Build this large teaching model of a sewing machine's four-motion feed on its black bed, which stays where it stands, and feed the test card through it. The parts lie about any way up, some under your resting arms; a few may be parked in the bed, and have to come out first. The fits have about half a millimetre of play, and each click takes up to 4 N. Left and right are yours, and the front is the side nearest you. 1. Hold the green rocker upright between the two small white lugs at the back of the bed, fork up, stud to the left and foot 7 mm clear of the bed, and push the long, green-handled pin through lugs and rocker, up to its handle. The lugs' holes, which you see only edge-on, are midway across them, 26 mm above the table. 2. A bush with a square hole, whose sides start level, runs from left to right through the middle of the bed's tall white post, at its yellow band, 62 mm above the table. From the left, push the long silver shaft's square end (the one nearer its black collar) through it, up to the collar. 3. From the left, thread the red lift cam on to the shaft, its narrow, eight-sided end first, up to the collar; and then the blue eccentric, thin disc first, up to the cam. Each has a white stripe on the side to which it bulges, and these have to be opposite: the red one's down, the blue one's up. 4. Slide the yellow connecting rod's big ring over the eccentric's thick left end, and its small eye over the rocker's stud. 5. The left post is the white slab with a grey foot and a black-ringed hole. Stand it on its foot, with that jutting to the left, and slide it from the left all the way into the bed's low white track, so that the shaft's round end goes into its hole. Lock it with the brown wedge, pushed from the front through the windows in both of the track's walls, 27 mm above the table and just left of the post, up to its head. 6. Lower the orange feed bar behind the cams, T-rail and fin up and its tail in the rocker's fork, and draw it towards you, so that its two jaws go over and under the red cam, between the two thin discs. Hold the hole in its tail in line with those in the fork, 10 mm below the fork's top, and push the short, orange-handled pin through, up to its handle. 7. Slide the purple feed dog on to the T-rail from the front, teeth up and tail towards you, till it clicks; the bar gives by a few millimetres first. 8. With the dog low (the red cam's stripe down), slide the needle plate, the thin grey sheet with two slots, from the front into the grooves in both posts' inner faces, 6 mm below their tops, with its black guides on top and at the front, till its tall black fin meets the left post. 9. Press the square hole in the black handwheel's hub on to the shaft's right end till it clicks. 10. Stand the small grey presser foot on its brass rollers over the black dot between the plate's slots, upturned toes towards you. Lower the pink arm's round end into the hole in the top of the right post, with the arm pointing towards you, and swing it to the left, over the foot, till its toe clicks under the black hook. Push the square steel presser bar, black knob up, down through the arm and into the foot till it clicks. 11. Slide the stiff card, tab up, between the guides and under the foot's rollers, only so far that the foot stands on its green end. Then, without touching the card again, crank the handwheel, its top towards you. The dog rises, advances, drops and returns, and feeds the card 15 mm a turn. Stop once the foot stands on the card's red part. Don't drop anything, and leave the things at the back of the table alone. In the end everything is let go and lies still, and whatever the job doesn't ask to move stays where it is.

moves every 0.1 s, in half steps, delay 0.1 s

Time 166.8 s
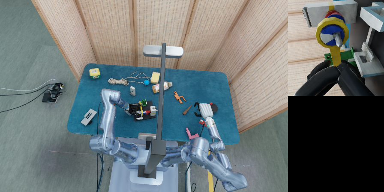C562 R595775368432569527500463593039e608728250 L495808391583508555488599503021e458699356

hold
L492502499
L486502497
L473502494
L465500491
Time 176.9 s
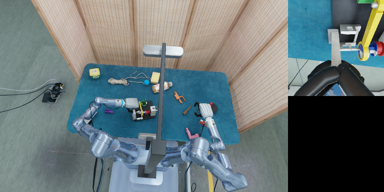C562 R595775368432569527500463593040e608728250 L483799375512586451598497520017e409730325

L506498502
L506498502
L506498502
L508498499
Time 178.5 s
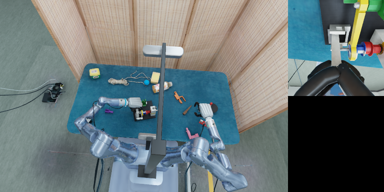C562 R595775368432569527500463593040e608728250 L489799376513586451598496520017e411731327

L506500500
L506500502
L506500502
L508500499
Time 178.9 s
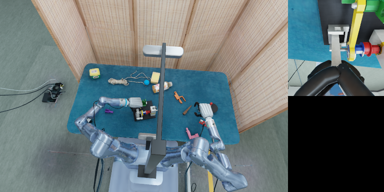C562 R595775368432569527500463593040e608728250 L490799376513586451598497520017e412731327

L510500501
L514498501
L516498501
L514498501
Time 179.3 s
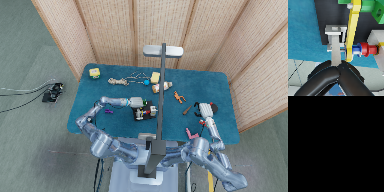C562 R595775368432569527500463593040e608728250 L492799377513586451598497520017e412731328

L512498501
L510498501
L508498501
L508498499
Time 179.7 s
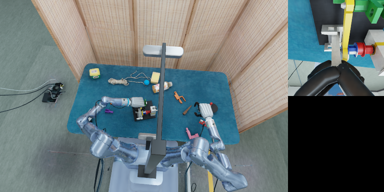C562 R595775368432569527500463593040e608728250 L494799377513586451598497520017e413731329

L508498499
L506498500
L504498500
hold
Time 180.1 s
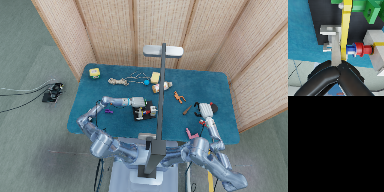C562 R595775368432569527500463593040e608728250 L495799377513586451598497520017e414731329

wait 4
L504498500
L504498500
L506498500
L506498500
L500500500
hold
hold
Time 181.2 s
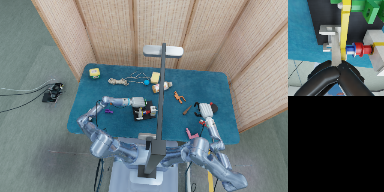C562 R595775368432569527500463593040e608728250 L495799377513586451598497520017e414731329

hold
L500500500500500500514
L500500500500500500514
L500500500500500500511
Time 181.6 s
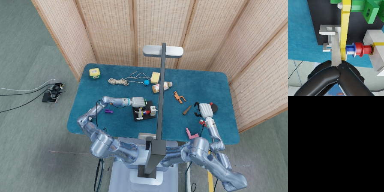C562 R595775368432569527500463593040e608728250 L495799377513586451598497520019e414731329

hold
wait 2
L498494500
L498488500
L498476502
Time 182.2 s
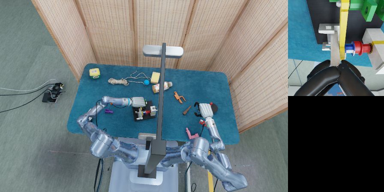C562 R595775368432569527500463593040e608728250 L495798377513586451598496520021e413731329

L496468502
L494462502
L494460500
L496472500
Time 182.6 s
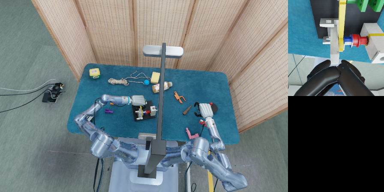C562 R595775368432569527500463593040e608728250 L495790377513586451598496519021e411727330

L496482502
L496492502
L498496502
hold
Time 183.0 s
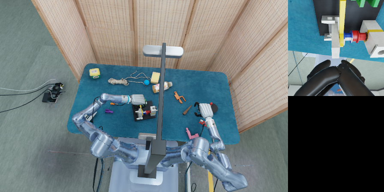C562 R595775368432569527500463593040e608728250 L495788377513586451598497519021e409724330

hold
R499514508501494486487 L474494504504488498500
R499526516500486474487 L450488506508476493500
R494538525501478462495 L421486510511464491500
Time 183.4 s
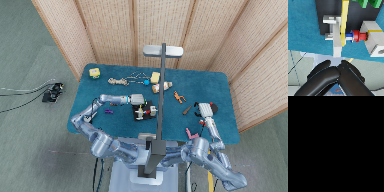C562 R596776369437573525495463593035e609728251 L492787377517587453597495524021e406725325

R494546529503474454500 L406482509515458489500
R490550533502472452500 L394478510515452487500
R491550535502470448500e527500562 L394476510515452483500
R491552535504470448500e525498566 L400478510515454485500
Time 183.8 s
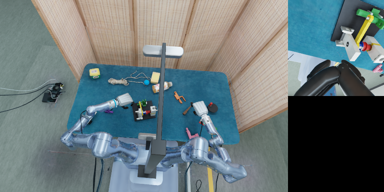C562 R595786375462591517465469589031e612730261 L472783379535589471584483551022e399729301

R490554533502472452500 L406478507513456485500
R490556531501474454500 L420480506513462487500
R490556533501474454500 L428484505511466487500
R494558529501478460500 L448486504509474489500
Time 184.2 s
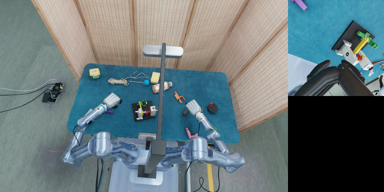C562 R594799383499599514437488577031e615732274 L452779381550587495562468572022e404735279

R494558525501480466500e496512556 L454488503507478491500
R495552516500486478500e496508548 L468492502504484496500
R495544512500494494500 L476496502502490496500
R498532506 L490496501
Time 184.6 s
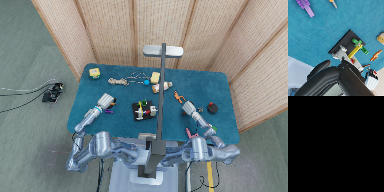C562 R595811387515598515429500571031e614735283 L445777381553585504552463577022e409738273

R494522502 L496500500
R496510502
R496504500e505494512
Re507492510
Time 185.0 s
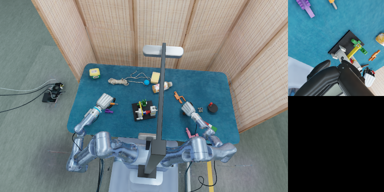C562 R594813387516597516428500570031e612737285 L445777382554584504552463577022e409738272

hold
hold
hold
hold
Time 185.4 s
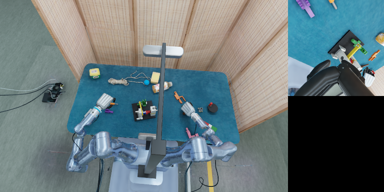C562 R594814387515598516429500570031e613736286 L445777382554584504552463577022e409738272

hold
hold
hold
hold
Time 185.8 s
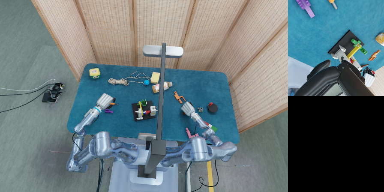C562 R594813387515598516429500570031e613736286 L445777382554584504551463577022e409738272

R502506502
R502512502
R500512502
R498510502
R498512502
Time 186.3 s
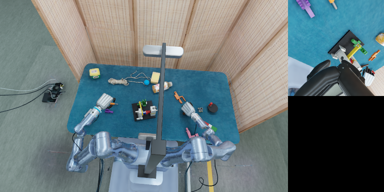C562 R595815388516597516429500570031e612737288 L445777382554584504551463577022e409738272

R498514500
R498514500
R500514502e497500516
R498512502e499500514
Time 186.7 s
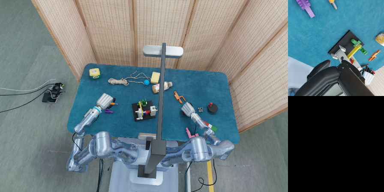C562 R595818388516597516429500570031e611738289 L445777382554584504551463577022e409738272

R498510502
R500512502
R498512502
R498512502
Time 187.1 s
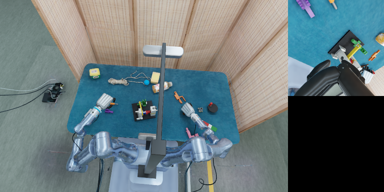C562 R596820388516597516429500570031e610739291 L445777382554584504551463577022e409738272

R498512500
R498508498
R498504500
R498502500500500500471
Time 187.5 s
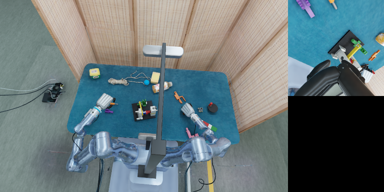C562 R596822388516598516429500570031e609740293 L445777382554584504551463577022e409738272

R496502498500500500471
R496502498500500500492
R500502498498500500492
R500500500500500500492
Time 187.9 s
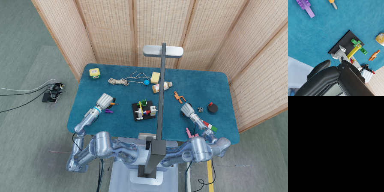C562 R596822388515598516429500570012e609740293 L445777382554584504551463577022e409738272

hold
hold
hold
hold
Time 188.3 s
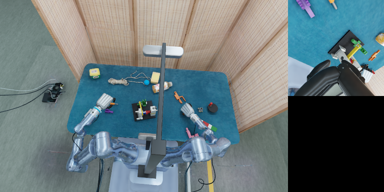C562 R595822388515597516429500570012e609739292 L445777382554584504551463577022e410739272

R498474500500500502492 L524492500501498488510
R496448500 L548482502500496476510
R470428502499504518492 L579472504497494462506
R444422502496506532492 L593466505497492454500
R418424504497506544492 L603462504498492450500
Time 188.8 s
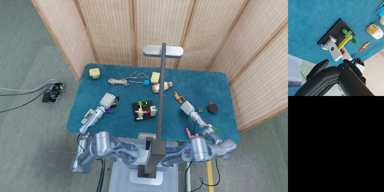C562 R590810389506599515430493571012e613735288 L456773382569572506540455580028e415743271

R410430505496508548492 L607460504498492448500
R402438503496508550492 L609458504498492448500e574536494
R400438506498508554492 L609458506498492448500e556524500
R396442504496508554492 L605462504498494448500
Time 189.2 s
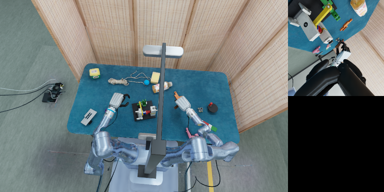C562 R570796390471595514440471574012e614735285 L477765383589544511517445582028e428751270

R394440506496506554492 L600466502496494448500
R394440506496506554492e466538497 L588472501493498454500
R396440506496508554492 L584474502493498460500
R396438504496508554492 L568484501494500472500
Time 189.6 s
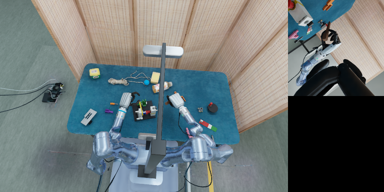C562 R548783391438577514459453578012e607742284 L495759385597517515497443582028e430753276

R398440504498506552492 L552490502496500480500
R410448505498506548492 L536496501499500490500
R420452504497506542492 L526500500
R436460505499504534492 L512498501
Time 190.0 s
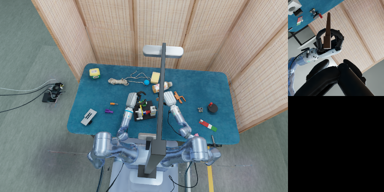C562 R528772392415551516481444580012e594752282 L505757385598507516491445583028e429755285

R448468504498504528492e471514512 L506498500
R464478503499502518492e489506515 L504500498e480494528
R470482498497500516492 L504498498e474492534
R486492499499500508492
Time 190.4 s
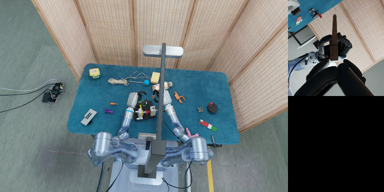C562 R519766392408536518493442581012e588755284 L506757385598507516490445583028e428755289

R496498498e504498506
hold
hold
hold
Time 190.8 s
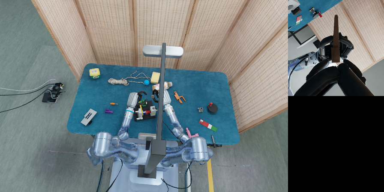C562 R518766392408534518494442581012e587756284 L506757385599506515490445583028e427754290

hold
hold
hold
hold
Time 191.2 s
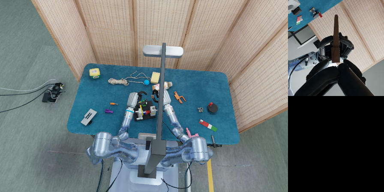C562 R518766392408534517494442581012e587756284 L506757385599506515491445583028e426754291

L502502500
L504500502
L508502501498502500500e492496525
L512500503e490496533
L512498501
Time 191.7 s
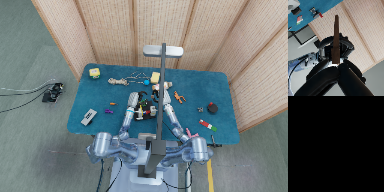C562 R518766392408534517494442581012e587756284 L507757385599507515491446583029e426754293

L512500501
L514500503498502500500
L514500503e494494533
L514498503e495494538
